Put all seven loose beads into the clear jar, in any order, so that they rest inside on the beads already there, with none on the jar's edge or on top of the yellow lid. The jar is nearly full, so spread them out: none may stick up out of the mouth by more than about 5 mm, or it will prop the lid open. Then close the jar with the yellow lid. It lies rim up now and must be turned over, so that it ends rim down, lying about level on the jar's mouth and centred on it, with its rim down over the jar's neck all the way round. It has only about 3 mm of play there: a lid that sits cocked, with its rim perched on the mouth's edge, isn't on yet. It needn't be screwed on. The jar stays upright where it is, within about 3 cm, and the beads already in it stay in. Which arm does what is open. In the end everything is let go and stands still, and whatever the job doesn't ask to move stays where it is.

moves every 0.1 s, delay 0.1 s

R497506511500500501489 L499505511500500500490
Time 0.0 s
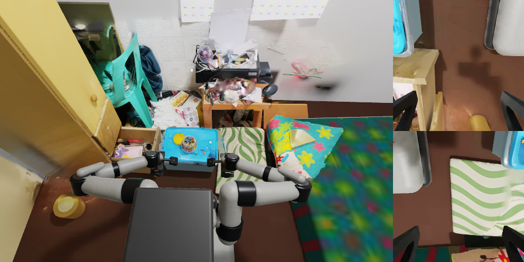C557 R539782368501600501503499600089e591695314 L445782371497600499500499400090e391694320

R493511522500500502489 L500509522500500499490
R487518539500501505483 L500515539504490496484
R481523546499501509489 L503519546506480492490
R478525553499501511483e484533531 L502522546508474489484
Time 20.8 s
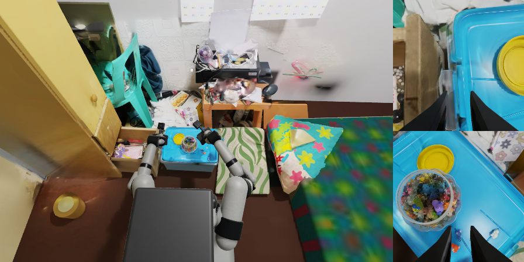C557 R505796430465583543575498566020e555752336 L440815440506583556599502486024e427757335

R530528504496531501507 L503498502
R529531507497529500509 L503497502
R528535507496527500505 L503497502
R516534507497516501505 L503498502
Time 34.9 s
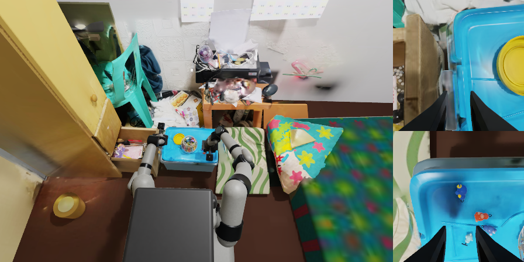C557 R517817415499600501400499506032e552728351 L440815440506583556599502486024e427757335

R500519482 L503497502
R506527485 L503497502
R503521491 L503498502
R500514495 L503498502
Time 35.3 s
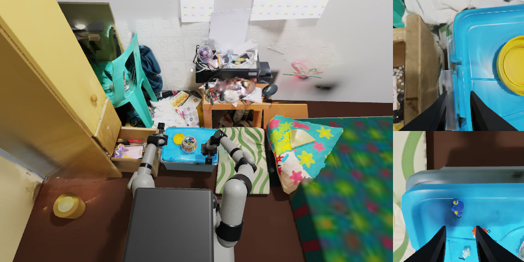C557 R518823411499600501400499506032e554730349 L440815440506583556599502486024e427757335

R497509498 L503497502
R497508499 L503497502
R499508499 L503498502
R499507498 L503498502
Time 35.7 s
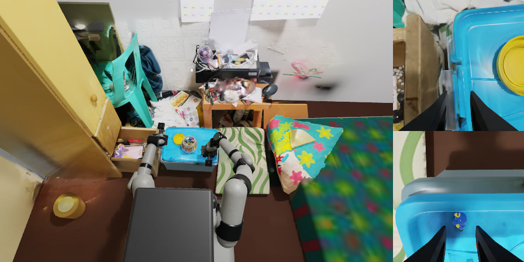C557 R518827410500600501400500506032e553732349 L440815440506583556599502486024e427757335

R499507497499500500476 L503497502
R499505498499500500476 L503497502
R499503498500500500488 L503497502
R499502498 L503498502
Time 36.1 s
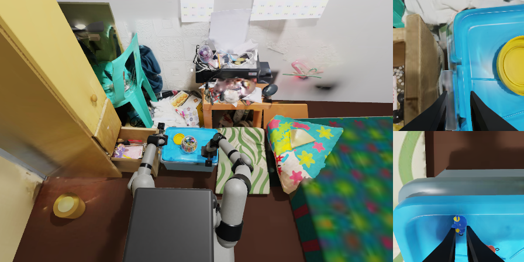C557 R518829411500600501400500506012e552732349 L440815440506583556599502486024e427757335

R498490497 L503498502
R498478498 L503497502
R494462503502504501504 L503497502
R488449509505507502500 L503498502
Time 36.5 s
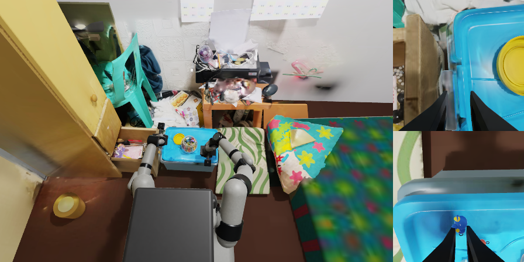C557 R515823410498600501400498507012e555730348 L440815440506583556599502486024e427757335

R479447515507511503500 L503498502
R473450519508513503500 L503497502
R462461521508512504500 L503497502
R455468523508512504500 L503498502
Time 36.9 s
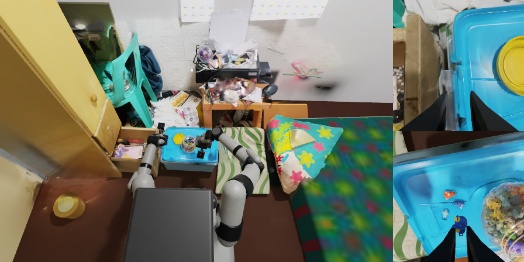C557 R505802418495599513403492523012e560724348 L440815440506583556599502486024e427757335

R449478524507511504500 L503498502
R446485523506508504500 L503497502
R455495520504505502500 L503497502
R464501516501504501500 L503498502
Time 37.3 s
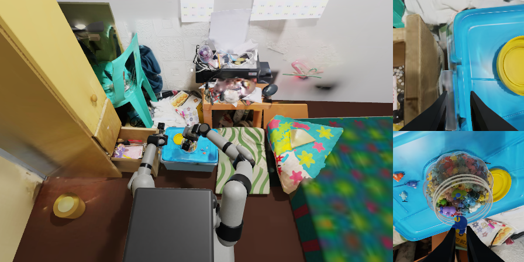C557 R486793429492596525408483534012e551724352 L440815440506583556599502486024e427757335

R480509508 L503498502
R491513502 L503497502
R498511498 L504497502
R502506498 L503498502
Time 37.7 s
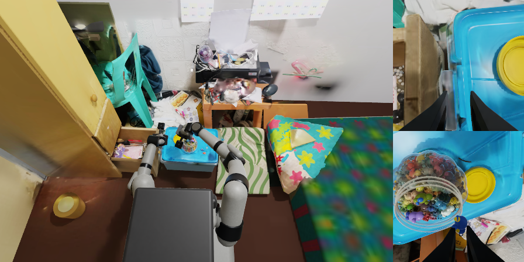C557 R478796433492596526409482537012e541725354 L440815440506583556599502486024e427757335

R500502499 L503498502
R500502499 L503497502
L503497502
R502501499 L503498502
L503498502
L503497502
L503497502
L503498502
L503498502
L503497502
L503497502
L503498502
L503498502
L503497502
L503497502
L503497502
L503498502
L503498502
L503498502
L504497502
L504497502
L503498502
L503498502
R501505499 L503497502
R501509497 L504497502
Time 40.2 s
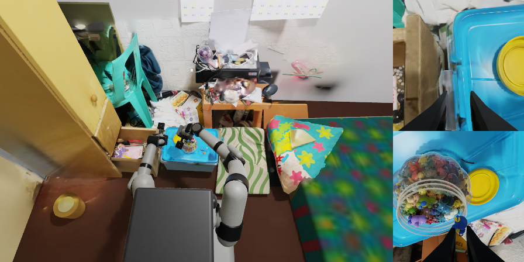C557 R479797432492596526409483537012e541726354 L440815440506583556599502486024e427757335

R500511497 L503498502
R501511499 L503498502
R500506500501499500514 L503497502
R499502500501499500509 L503497502
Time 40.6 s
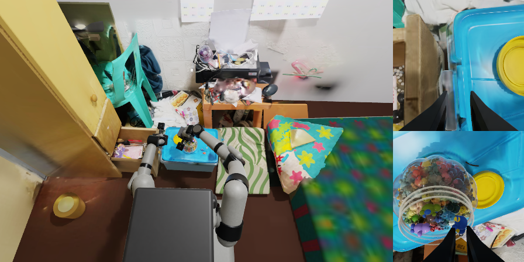C557 R480800432493596525409483538013e541727354 L440815440506583556599502486024e427757335

R497500500501499500505 L503498502
R498500500 L503498502
R498500499 L503497502
R498500499 L503497502
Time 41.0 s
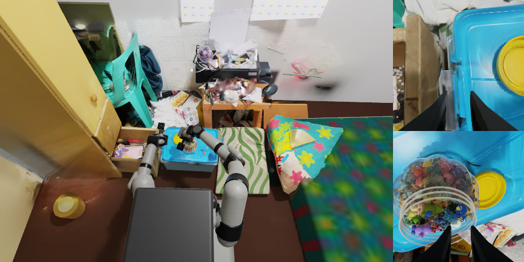C557 R481801432493596526409483538021e542727354 L440815440506583556599502486024e427757335

R503491499 L503498502
R509482498 L503498502
R533485496 L503497502
R555490496 L503497502
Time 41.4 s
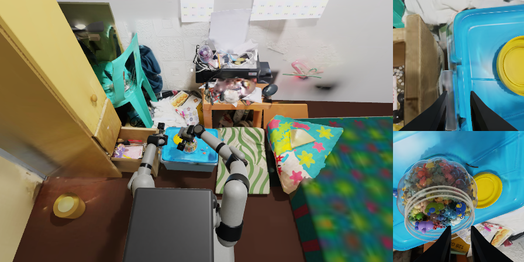C557 R482797430490596526409481536021e546726353 L440815440506583556599502486024e427757335

R569507494501496494504 L503498502
R570519493503490491500 L503498502
R555532493505486488508 L503497502
R542540494506484487506 L504497502
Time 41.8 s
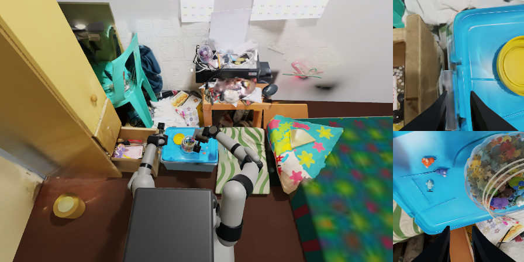C557 R508800428497596529405489528025e560723348 L440815440506583556599502486024e427757335

R519541496504487491507 L503498502
R508540497502492494505 L503498502
R497528502501495498500 L503498502
R492520502500497500500 L504497502
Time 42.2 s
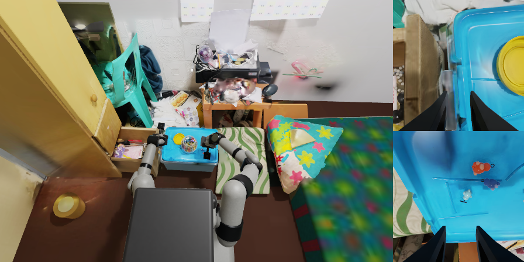C557 R518817428505594534401501513033e559726347 L440815440506583556599502486024e427757335

R494510502 L504497502
R495501502 L503498502
R497498501 L503498502
R497498502 L503498502
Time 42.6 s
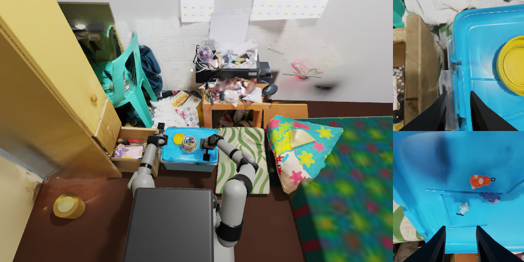C557 R517820428505594534401501512033e555729348 L440815440506583556599502486024e427757335

R498499502 L504497502
R497498501 L504497502
R498498501 L503498502
R498499501 L503498502
R498499501 L503497502
R498498501 L503497502
R498498501 L503498502
R498499501 L503498502
R497499500 L503497502
R498499501 L504497502
R498499501 L503498502
R498499501 L503498501
R498498501 L503497502
R498498501 L503498502
R498499501 L503499501
R498499500 L503498502
R498499501 L503498502
R498499501 L503497502
R498499501 L503497502
R498499501 L503498502
R498499501 L503498502
R497509504 L503497502
R497519507 L504497502
R496518504 L503498502
R493512500 L503498502
R495507502 L503497502
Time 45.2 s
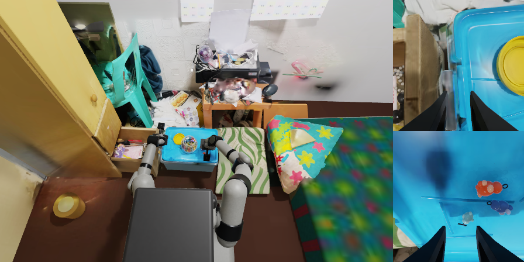C557 R517826430505594534401501512033e550731350 L440815440506583556599502486024e427757335

R497506503 L504497502
R498505503 L503498502
R497506501 L503498502
R496505500499499501475 L503498502
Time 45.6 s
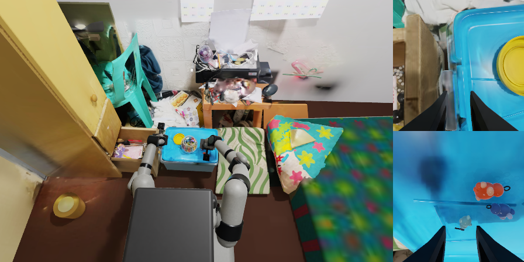C557 R517828432505594535401501512033e547731351 L440815440506583556599502486024e427757335

R497504500499500501475 L503497502
R498501501500500501488 L504497502
R497501500500499501495 L503497502
R497491498500499500495 L503498502
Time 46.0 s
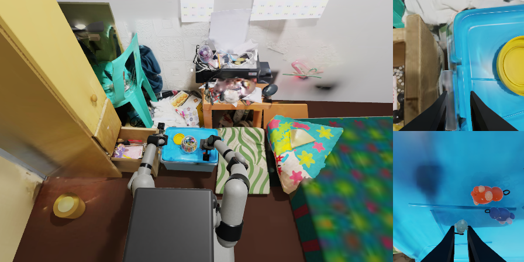C557 R517829432504594534401500512014e546732351 L440815440506583556599502486024e427757335

R495481495500499500495 L503498502
R489465494502491500490 L503498502
R488451499504484499490 L503497502
R480443501505477499490 L503497502
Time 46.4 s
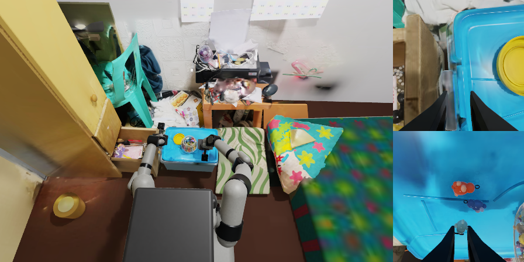C557 R511820429500594535400499503014e552728350 L440815440506583556599502486024e427757335

R472442500505473500490 L503498502
R465451498504474501490 L503498502
R463459498504477500490 L503497502
R463476496503484500490 L504497502
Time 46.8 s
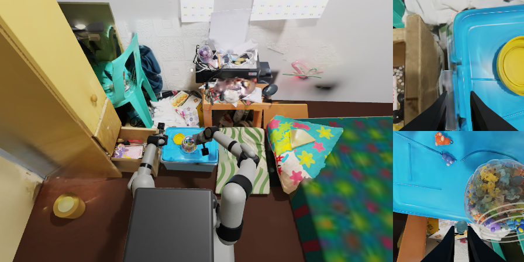C557 R499797429486591539406500466014e554716352 L440815440506583556599502486024e427757335

R460488493502489500490 L503497502
R475505492500494500490 L503498502
R491513496 L503498502
R500510499 L503498502
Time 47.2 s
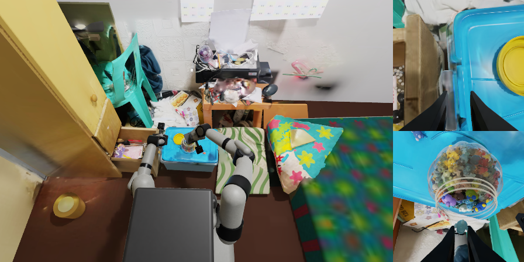C557 R487795428481590539410500456014e550714353 L440815440506583556599502486024e427757335

R503507498 L503497502
R499501499 L504497502
L503498502
L503498501
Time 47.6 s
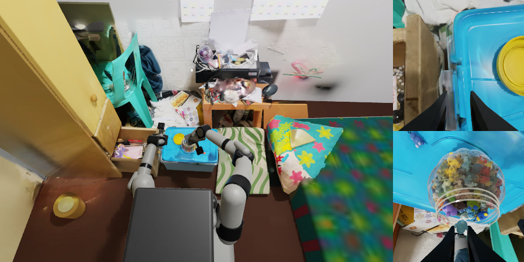C557 R488797427481591538410500456013e549716353 L440815440506583556599502486024e427757335

L503497502
L503498502
L503499501
L503498502
L503498502
L503497502
L503497502
L503498502
L503498502
L503497502
L504497502
L503498502
L503498501
L503498502
L503499501
L503498502
L503498502
L503497502
L504497502
L503498502
R501505501 L503498502
R502510502 L503497502
R501510501 L504497502
R497510498 L503498502
R496505499500500500514 L503498501
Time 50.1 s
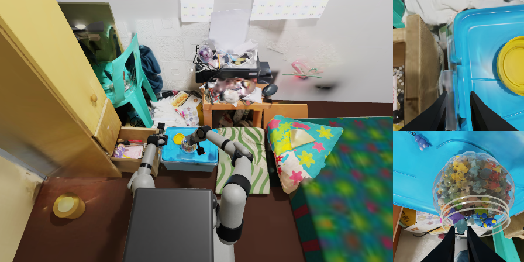C557 R490801428482591538410500456013e549717354 L440815440506583556599502486024e427757335

R498502499500500500509 L503498502
R499501499500500500506 L503498501
L503498502
L503498502
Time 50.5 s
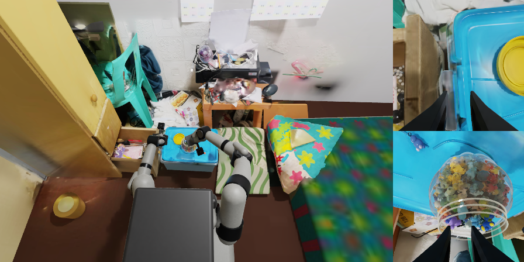C557 R489801428482591538410500456021e548717354 L440815440506583556599502486024e427757335

L503498502
R505490496499502500500 L503497502
R512479494498504499500 L504497502
R532490484495509498500 L503498502
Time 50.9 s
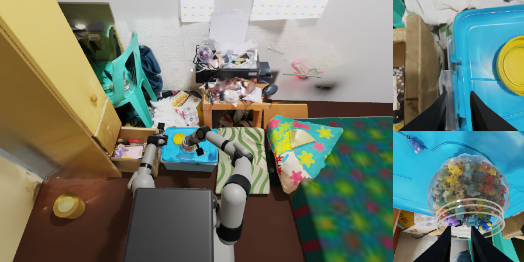C557 R489800426482591537409499458021e550717353 L440815440506583556599502486024e427757335

R551502480494514496500 L503498501
R555527477495512496512 L503498502
R549544477497507498512 L503499501
R531546483498503499515 L503498502
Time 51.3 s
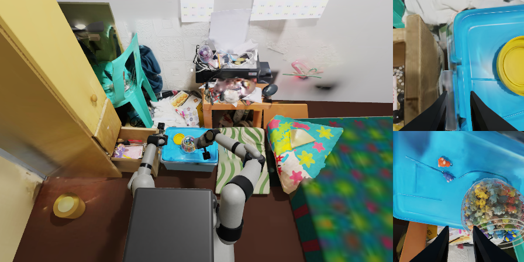C557 R506803419490593535404500471029e561714348 L440815440506583556599502486024e427757335

R516540489498500500510 L503498502
R501527500499499501505 L503497502
R495519505 L504497502
R493509504 L503498502
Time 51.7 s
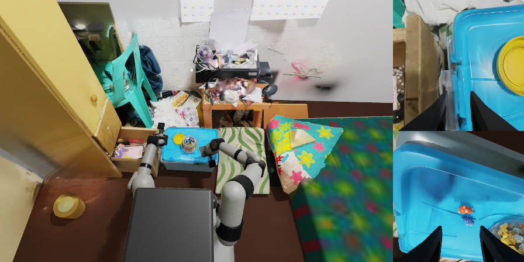C557 R513819415492594532404501472040e562721346 L440815440506583556599502486024e427757335

R494500503 L503498502
R497497502 L503497502
R498497502 L504497502
R499498501 L503498502
L503498502
L503497502
L504497502
L503498502
L503498502
L503497502
L503497502
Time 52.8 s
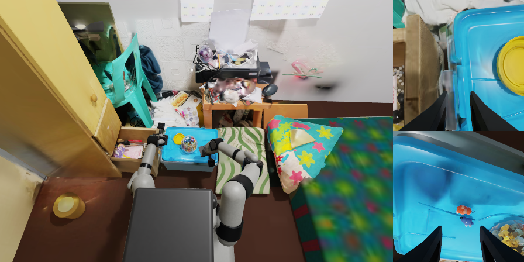C557 R512819416491594532404501472040e560723347 L440815440506583556599502486024e427757335

L503498502
L503498502
L503497502
L504497502
L503498502
L503498501
L503498502
L503498501
L503498502
L503498501
L503498502
L503498501
L503498502
R497511503 L503499501
R494521505 L503498502
R494520503 L503498502
R494514500 L503497502
R497508503 L504497502
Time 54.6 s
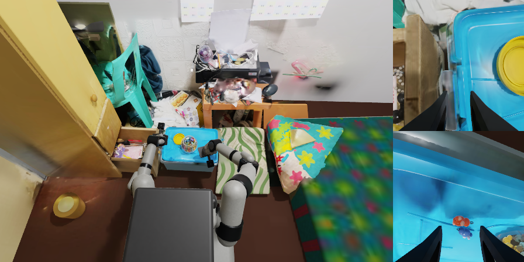C557 R511826417491594531404500472040e556726348 L440815440506583556599502486024e427757335

R499507504 L503498502
R499506504 L503498501
R498505503 L504497502
R499506501501500500467 L503498502
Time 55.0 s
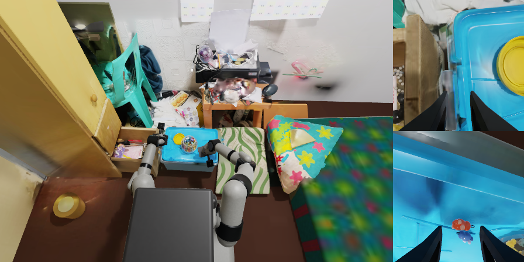C557 R510827419491594532404500472040e554728349 L440815440506583556599502486024e427757335

R499505501501501500467 L503499501
R500503501500501500482 L503498502
R501503500500500500488 L503498502
R501491499500501499488 L503497502
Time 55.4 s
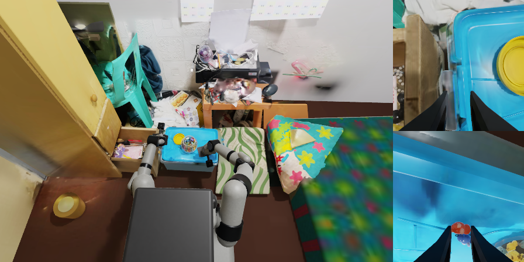C557 R510828420490594533404500472021e554728349 L440815440506583556599502486024e427757335

R501480498500502499488 L504497502
R500463499501511499490 L503498502
R503450503502520498490 L503498502
R496446504503527498490 L503498502
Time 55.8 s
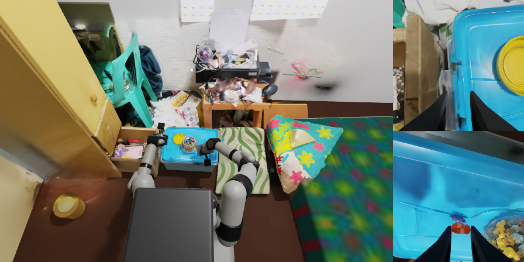C557 R508818419493594534401499483021e558724348 L440815440506583556599502486024e427757335

R491448505504530498490 L504497502
R476457506504532498490 L504497502
R464465506503532499490 L503498502
R451478505502527500490 L503498502
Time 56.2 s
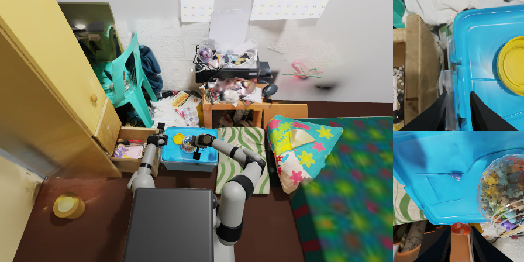C557 R501796424516591539406502534021e558721348 L440815440506583556599502486024e427757335

R445489503501523501490 L503497502
R452501502500516500490 L504497502
R461503502500509500490 L503498502
R480508501500504499490 L503498501
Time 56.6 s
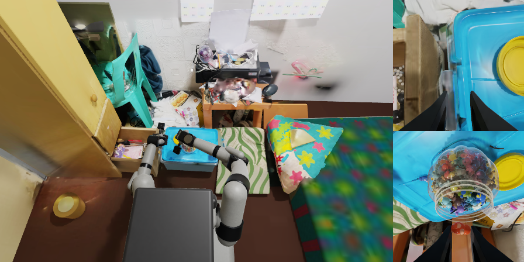C557 R481794426522591536416499554021e543725353 L440815440506583556599502486024e427757335

R495513500e487499502 L503497502
R503512499e496497501 L503498502
R502506498 L503499501
L503497502
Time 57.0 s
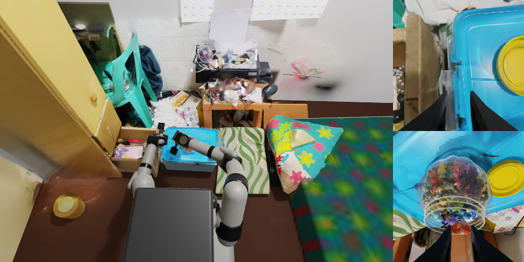C557 R481798426524591535417501556021e538726354 L440815440506583556599502486024e427757335

L503498502
L503498501
L504497502
L503498501
L503499501
L503499501
L503499501
L503498501
L503498502
L502499501
L503498501
L503498501
L502499501
L502499501
L502499501
L502499501
L502498501
L502498501
L502499501
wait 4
R501503500
R502506501
R501507501
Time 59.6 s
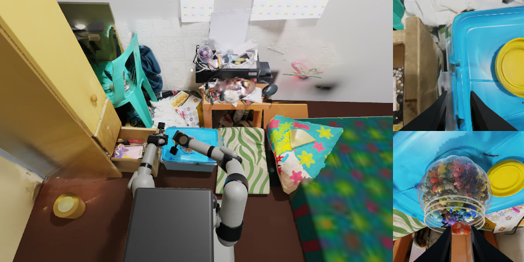C557 R480798426524591535417501556021e538726354 L440814441506582556599502486024e427757335

R501507501
R499505500500499500514
R500503500500499500509
R500502501501499500506
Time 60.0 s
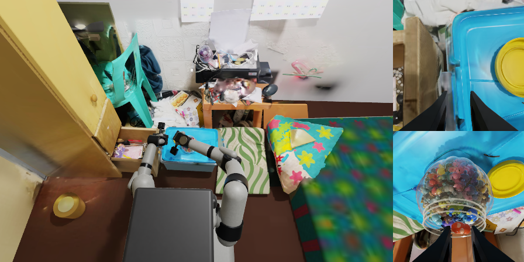C557 R481799426524591534418501557026e537726354 L440814441507582556599502486024e427757335

R501501501
hold
hold
R512495500499502503500
R523488499499505505500
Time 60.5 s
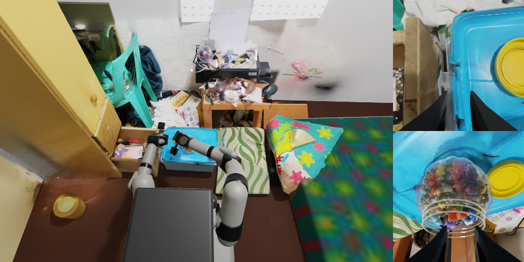C557 R481799426523591535417500556029e539726353 L440814441507582556599502486024e427757335

R536487501496515513500e537491495
R541486503493523519500e542494492
R541489504493526523500
R537495501492526524500
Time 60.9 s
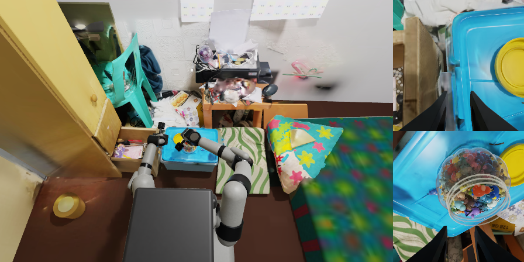C557 R492793425509596525433487573029e552725350 L440814441507582556599502486024e427757335

R534509495490526524500
R532514495490526524500
R528517496491526524500
R526520496492526524500
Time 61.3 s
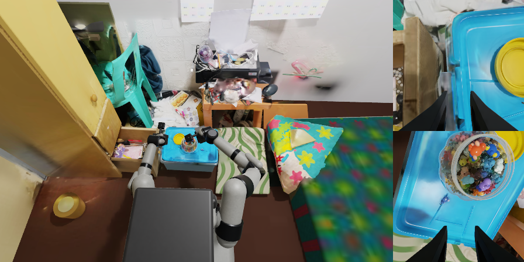C557 R504794425481597516471479593029e564731343 L440814441507582556599502486024e427757335

R522528495491525524500
R519531495490525524500
R515535495491525523500
R513537495491524522500
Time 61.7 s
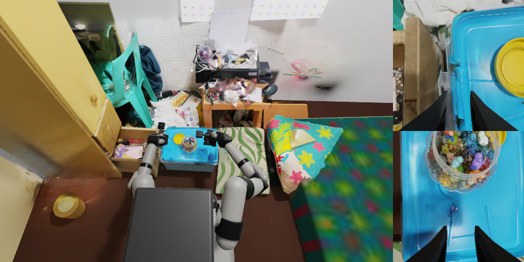C557 R512804424450585519517488598029e568744333 L440814441507582556599502486024e427757335

R508540495493517516500
R501538497496511511500
R489525501498505507500
R487515505500502503500e487504507
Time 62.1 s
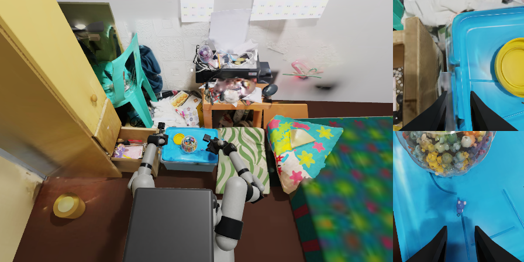C557 R515819422441578522536500593029e565753327 L440814441507582556599502486024e427757335

R492503507
R497498505
R501498503
R501499502
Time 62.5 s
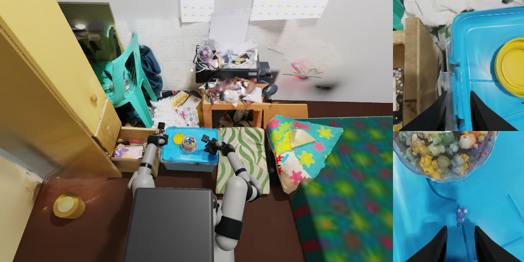C557 R512821423441577523537500593029e562754329 L440814441507582556599502486024e427757335

R501499502
R500499502
R500499502
R500498502
R501499502
R501499502
R501498502
R501498502
R501498502
R501499501
R501499501
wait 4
R495508502 L504494499
R489517504 L509487499
R489515504 L523495499
R491508503 L533508499
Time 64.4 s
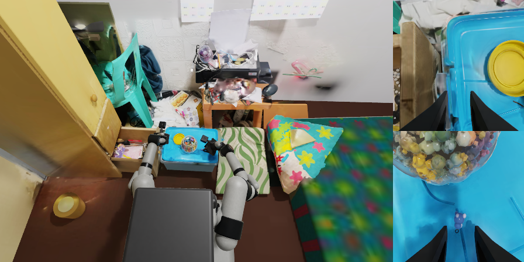C557 R509826424440576523537501593029e559755331 L444811441507582557599501486024e430758335

R495506503 L530519503e529507505
R496506503 L518526507e527503508
R497504504 L507524506
R497503504 L502516507
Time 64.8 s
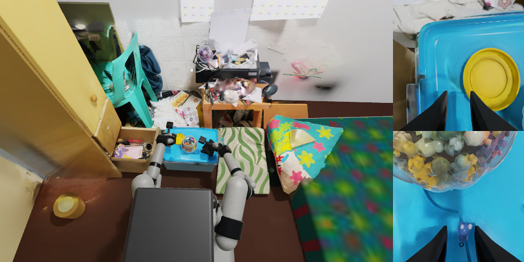C557 R507828424440576523537501593029e556755332 L454817443508582557599501486024e437759337

R499502504501500499479 L498505506
R499502503501500499479 L499497505
R501501503500500499491 L499499501
R502501502
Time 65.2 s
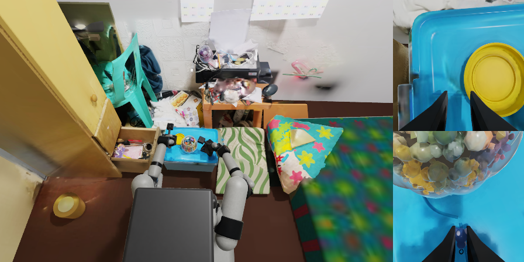C557 R506829425440576523536501593012e555755333 L454821444507583556599501486024e439758339

R505488501
R507476500
R507456500500502498504 Le507503499
R505447497498503497500 Le507504499
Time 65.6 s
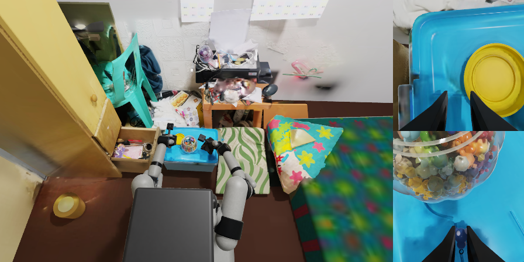C557 R507822426440576525538500593012e558754332 L453821444507582556599502486024e439758339

R491441501498504496500 L502499500
R481441504498505495500 L503503497
R461455506499504497500 L501503497
R449468510500504498500 L501502498
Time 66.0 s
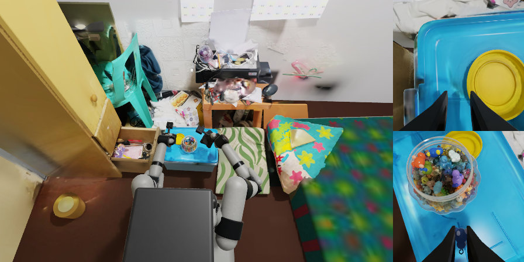C557 R501797428447581527545500589012e560748335 L453820445507582557599502486024e441758339

R450486509499503498500 L501502498
R459498508 L501502498
R478507505 L500502498
R494513502 L500502498
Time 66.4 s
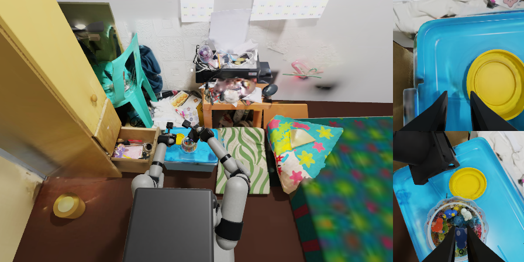C557 R484793431448581527546500589012e550747342 L453820445507582557599502486024e441758339

R501510501 L500502499e505502499
R501506499 Le505502499
R502502500 L502501499
R502501501
